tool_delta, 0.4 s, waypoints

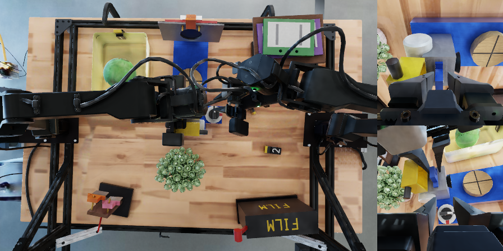R 71 556 76, -68 73 -8, 10 20 97, 24. L -27 591 54, 28 96 0, 4 -1 100, 19. Camera 737, -2 100 3, 100 2 0

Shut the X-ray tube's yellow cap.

R506454493492505486501 L504499467500500500499
